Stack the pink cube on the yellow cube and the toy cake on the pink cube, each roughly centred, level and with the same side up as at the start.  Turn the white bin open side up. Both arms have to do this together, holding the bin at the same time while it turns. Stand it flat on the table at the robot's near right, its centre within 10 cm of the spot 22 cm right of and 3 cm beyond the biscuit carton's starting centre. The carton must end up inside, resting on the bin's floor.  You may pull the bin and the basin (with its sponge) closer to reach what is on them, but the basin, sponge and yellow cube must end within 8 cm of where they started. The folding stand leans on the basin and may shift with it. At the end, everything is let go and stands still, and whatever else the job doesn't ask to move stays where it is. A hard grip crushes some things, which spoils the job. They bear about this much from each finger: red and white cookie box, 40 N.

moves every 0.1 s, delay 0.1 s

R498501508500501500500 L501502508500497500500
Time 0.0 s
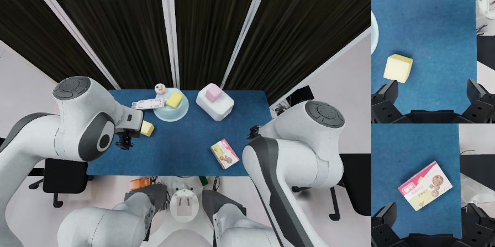C569 R565647274499600497490497400085e555560159 L443644288502600499491499400085e429561171

R496502516500502500500 L503504517500494500500
R493504531500505500500 L504507528500489500500
R489507543500507500500 L506510537499485500500
R487510549499509500500 L507512540498484500500
R486512553499510500500 L508513541497483500500
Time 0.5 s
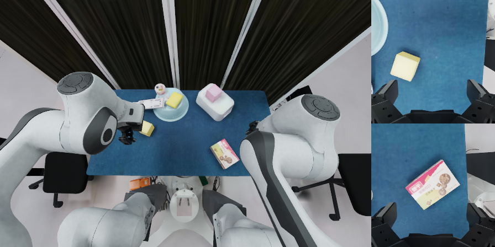C569 R564647282500600499486499401085e555558166 L443646296502600502502502400085e430558178

R486512555498511501500 L509512541497482500500
R486512556499511501500 L510512540497481500500
R489509543499509501500 L508509530498485500500
R490509544499510501500 L508509530498484499500
R489509545499511501500 L508509531498483499500
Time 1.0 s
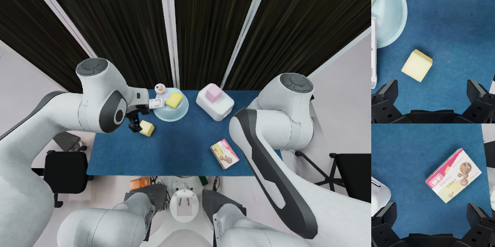C569 R560650297500600499476499403085e555553183 L445649308501600501519500402085e433554192

R489508547500512501500 L508508532498482499500
R488510551500512501500 L509509535498481499500
R488511553500513501500 L510510536498479499500
R489511550500513501500 L509510534499480499500
R489511552499513500500 L509511535499480499500
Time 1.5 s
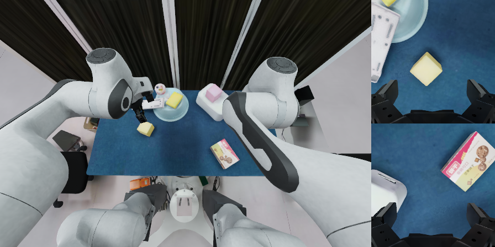C569 R555651313500600499462499408085e556553199 L447651320501600501542500409085e435553205

R490511553500513500500 L509511536499479499500
R491511549500512500500 L508510532498481499500
R492512550500512499500 L508511534498480499500
R493512552500512499500 L508511536498479500500
R494511547500510499500 L507510533499481500500
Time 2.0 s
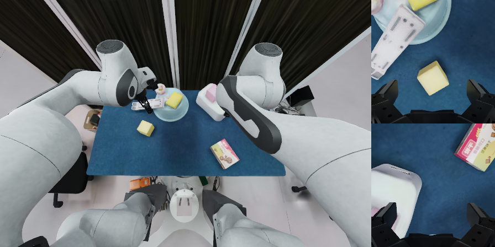C569 R551653327499600499450499413085e557555213 L449654329501600501560500420085e436553216

R492513549500510499500 L508511536499480500500
R491514550499511499500 L507512538499479501500
R492513543499510498500 L505511534499482501500
R491515545499510498500 L505513539499480501500
R491517546499510498500 L506514543499478502500
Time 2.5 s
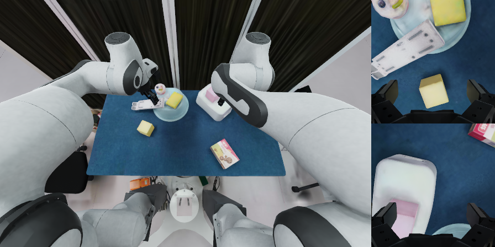C569 R548657344499600501439500421085e557560228 L451657342503600500579498438085e436556229

R493514537498509499500 L505513537499482502500
R493516537498509499500 L506515540499481502500
R494517538498509498500 L507517543499479502500
R496514530498507498500 L506514535499483502500
R496516530498507498500 L507517537499481502500
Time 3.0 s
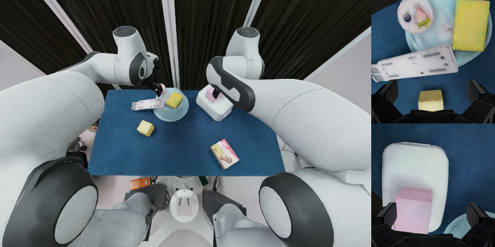C569 R545661355498600501431500427085e557566239 L453660353502600501590499457085e436559240

R496517530498507498500 L507519540498479501500
R498514524499506498500 L506516532498483502500
R498514522499505498500 L505518533498483502500
R499513518498504498500 L504519530498483502500
R500512517498504498500 L503518529498483503500
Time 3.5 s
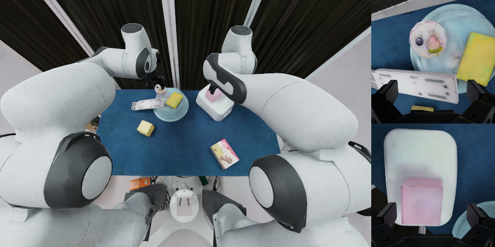C569 R542665363498600501427499432085e557572247 L455666366503600502598498480085e437566252

R501510513499503497500 L502514523498487503500
R501509512499503497500 L501513519498490503500
R501508509499502497500 L501512516498491503500
R501507508499502498500 L500511514498492503500
R501507507499502498500 L500510512498493503500
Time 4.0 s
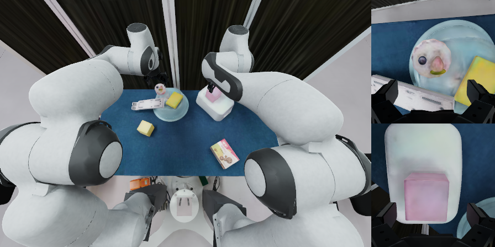C569 R542667367498600501425500434085e556575250 L457670373502600502600498492085e438571259

R502506506498502498500 L500510511498494502500
R502506506498502498500 L499509510498494502500
R502506506499502498500 L499509509498494502500
R501507506499502498500 L500509508498494503500
R501506505499502498500 L500507506497496503500
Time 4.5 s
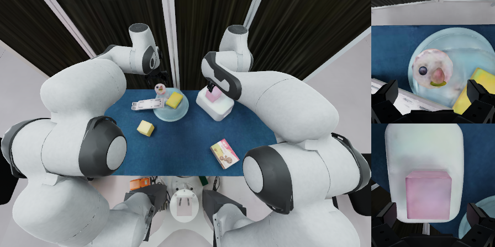C569 R542668368498600501425499434085e556576252 L457672376502600502600498498085e439574262

R501506504499501498500 L500506504497497502500
R502505503 L500504502498498502500
R502504503 L499503501498498502500
R502504502 L499503500498498502500
R502504502 L499503500498498502500
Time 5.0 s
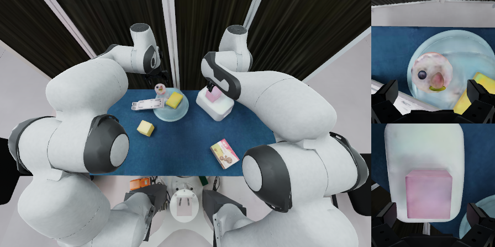C569 R541668368498600501424499435085e556576252 L457673378502600502600498500085e439575264

R502504502 L499503500498498502500
R502504502 L499503499498498502500
R502504502 L499503500
R502504502 L500502500
R502505502
R502504502
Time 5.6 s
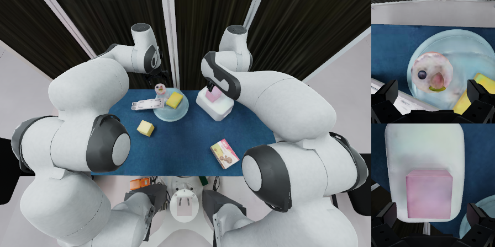C569 R542668369499600501424500435085e556577252 L457674378501600501600499501085e440576264

R501503502
R501502501
hold
hold
hold
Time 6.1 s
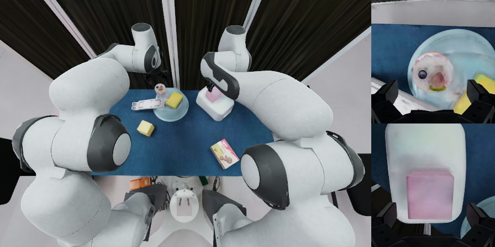C569 R542669369499600501424500435085e556577253 L457674377501600500600499501085e440576264

hold
hold
hold
hold
hold
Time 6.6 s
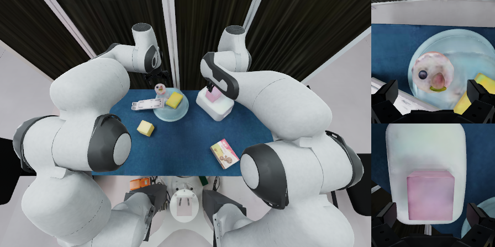C569 R542669369500600500424500435085e555578253 L457674378500600500600500501085e440576265

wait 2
R501506500 L500508500
R501512500 L500516501
R501521501 L500528501
R501527501 L500534502
R500524502 L501529502
R500523503 L501527502
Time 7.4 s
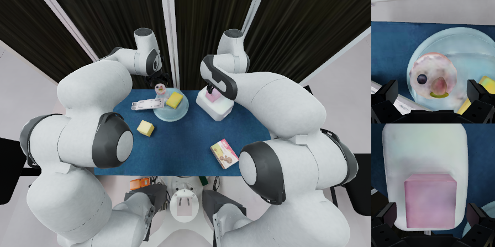C569 R542674369500600498424499435085e555579255 L457681377500600498600500501085e440578266

R499521502 L501523501
R499519502 L500520501
R499516501 L500516500
R500514500 L499510500
R500512499 L499505499
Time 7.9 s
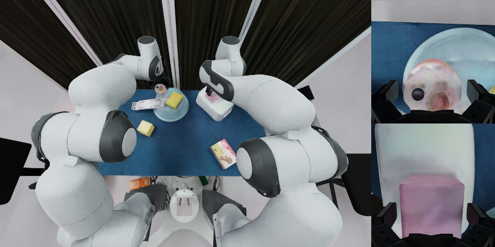C569 R542681369500600498424499435085e555582257 L457689378500600498600500501085e441581269

R500511499 L499502499
R500511499
R500512499
R500511499
R500509499 L500501498
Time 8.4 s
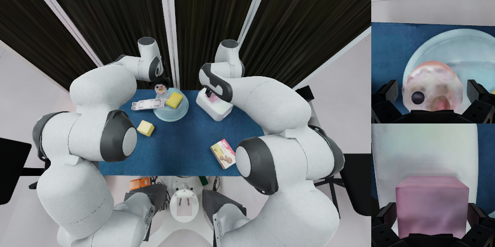C569 R542685369500600498424499435085e555583258 L457690378500600499600500501085e441582270

R500506499 L500500497
R500503499 L500498497
R500502499 L500497497
R500501498 L499496497
R501499497 L499496497
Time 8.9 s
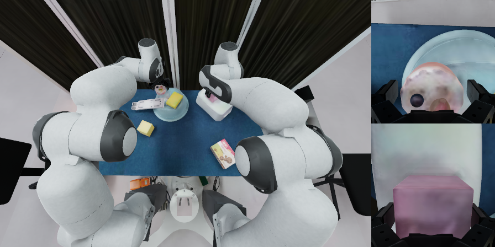C569 R542687370500600500424500435085e555584258 L457690378500600500600500501085e441582270

R501498496 L499496497
R501496497 L499497497
R501496497 L500497497
R500496498 L500498498
R500497498 L500498498
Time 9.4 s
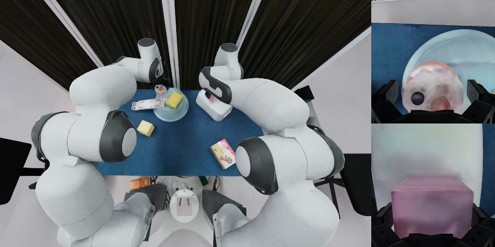C569 R542687370500600500424500435085e555583258 L457690378500600500600500501085e441581269

R500498498 L500498498
R500498498 L500499498
R500498498 L500498498
R500498499 L500498499
R500498499 L500498499
R500498499 L500498499
R500498499
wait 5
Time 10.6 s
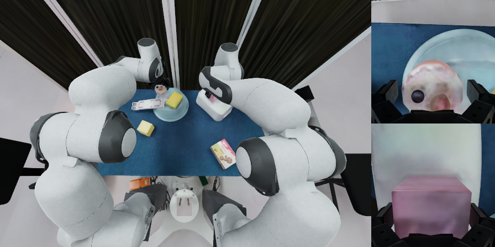C569 R542687369500600501424500435085e555583258 L457689378500600500600500501085e441581269

hold
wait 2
R500500500499500500460 L500500500500500500460
R500500500499500500460 L500500500500500500460
R500500500500500500460 L500500500500500500460
R500500500500500500460 L500500500500500500460
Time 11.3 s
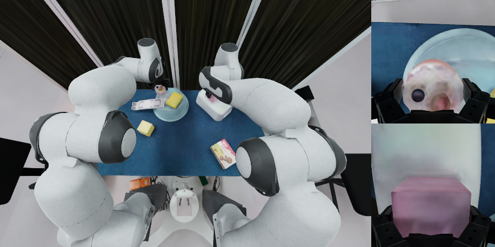C569 R542687369500600500424500435068e555583257 L457689378500600500600500501068e441581269

R500500500499500500460 L500501500500500500460
R500501500499500500460 L500501500500500500460
R500501499499500500460 L500493500500500500460
R500501499499500500460 L500486500
L500473500
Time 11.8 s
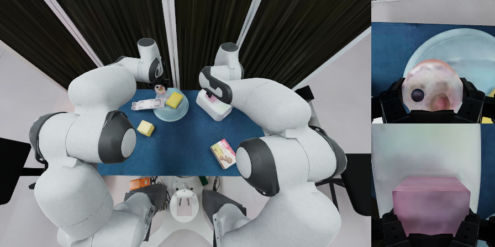C569 R542687369500600501424500435057e555582257 L457689378500600501600500501064e441580268

L499463499
L494457495
L489455493
R500492500 L480461489
R500484500 L472467486
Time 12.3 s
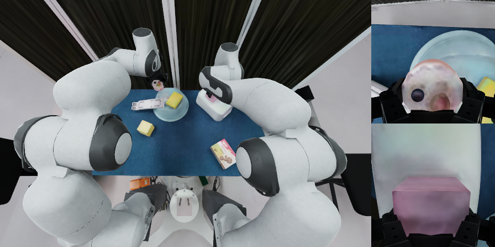C569 R542686369500600500424500435057e555582257 L454674377499600502600501503064e440575263

R498469499500498500490 L467480482
R496456500500497500490 L465491480498502499490
R494452500500496500490 L469497480498503498490
R481460495500494500490 L472500481498503498490
R469471490500493501490 L475500483499503498490
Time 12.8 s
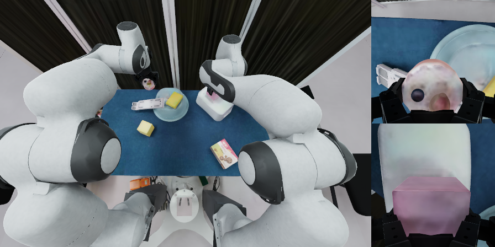C569 R541674368501600500425501434057e554578254 L441670372498600501600502503064e437570258

R459482485500493501490 L476499485500503497490
R468491487500494501490 L484499490500503497490
R468496484500495500490 L485498490500502497490
R467499482500495500490 L484499490500502497490
R462500480500495500490 L482499490500502497490
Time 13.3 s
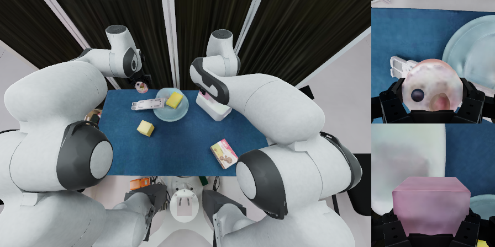C569 R528670363500600499430500429057e551575250 L433670367497600500600503503064e434567255

R469499484501496500490 L485499492501503497490
R467498484502496500490 L484498492501503497490
R465498485502495500490 L484498491501503496490
R461499484502495500490 L482498490501502496490
R468499488503496501490 L486499493501502496490
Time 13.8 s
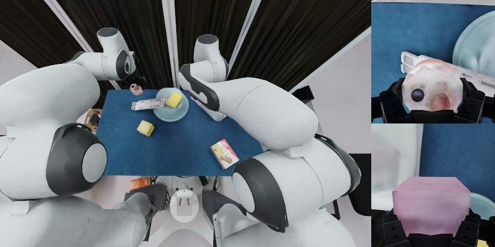C569 R516671356501600498433499425057e548573248 L426670364497600500600503503064e433566252

R466499487503496501490 L486499493501502497490
R465499486503495501490 L486499493501502497490
R461499484503494501490 L484498492500502497490
R468499488503495500490 L488498493500502496490
R466499488503496500490 L487498494501502496490
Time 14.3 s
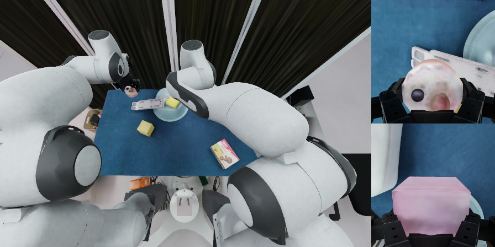C569 R501671349501600498439499421057e544572245 L418670360497600499600503503064e431564250

R465499487503495501490 L486498493501503496490
R460499486503495501490 L485498493501503497490
R468499489503496501490 L488498494501502497490
R466499489503496501490 L488498495501502497490
R464499488502495501490 L488498495501502497490
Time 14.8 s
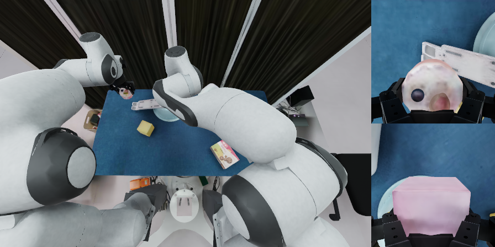C569 R489672343501600498443499418057e541571243 L413670357497600499600503503064e430563248

R460499486502494501490 L486499494501502497490
R467499490502496501490 L489499496501502496490
R465500489502496501490 L489499496501503496490
R463501489502495501490 L489498496501503496490
R458501487502495501490 L487498495501502497490
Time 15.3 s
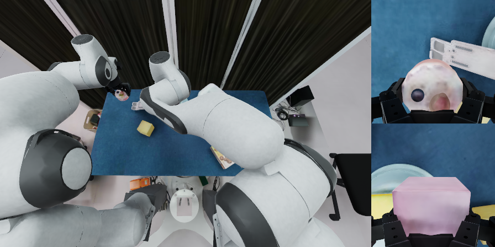C569 R477671337501600498448499415057e537571242 L407670355497600499600503503064e428563246

R465502491502496501490 L491498497502502497490
R463503491502496501490 L491498497502502497490
R461503492502496501490 L490498496501502497490
R456504491501495502490 L489498496501502497490
R462504495501496502490 L491498497501503497490
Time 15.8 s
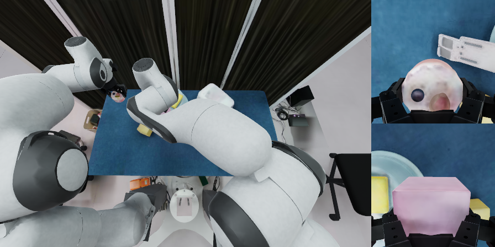C569 R463671328502600499453500412057e533571240 L401670352497600499600503503064e427562245

R459504496501497502490 L492498498501503497490
R457503496501497502490 L492498498502502497490
R452503494501496502490 L492498498502502497490
R459503497501497502490 L494498499502502497490
R458507496501497501490 L494498499501502497490
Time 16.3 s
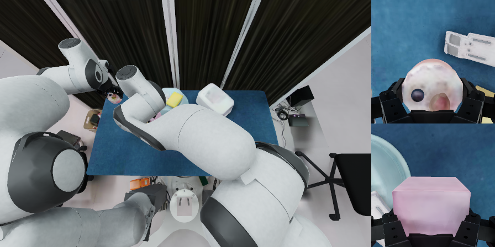C569 R451672323501600500457500410057e529573240 L398670350497600499600503503064e427561244

R457510495500497501490 L494498499501502497490
R454513493500497501490 L493498499501503497490
R461524496 L493498498501503496490
R470531500 L493498498501502496490
R478533505 L494498499501502497490
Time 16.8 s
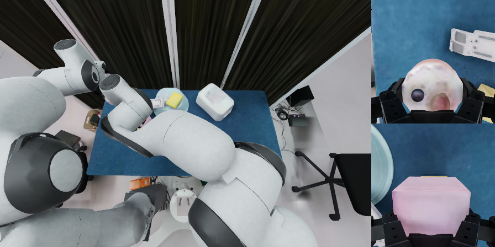C569 R439676316502600500461501408057e524576241 L394670349497600499600503503064e426561243

R484526510 L497498500501502497490
R487522513 L498498501501502497490
R488518513 L499498501501502497490
R489516512502500503490 L498498501501502497490
R489515512502500503490 L498498501501503497490
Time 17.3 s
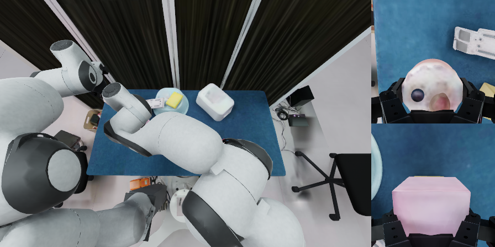C569 R437686315502600499461500408057e521581244 L392670348497600499600503503064e425561243

R490513511 L499498501502503497490
R490512510 L499498501502502497490
R491512510 L500498501502502497490
R491513510 L500498501501502497490
R491512509 L500498502501502497490
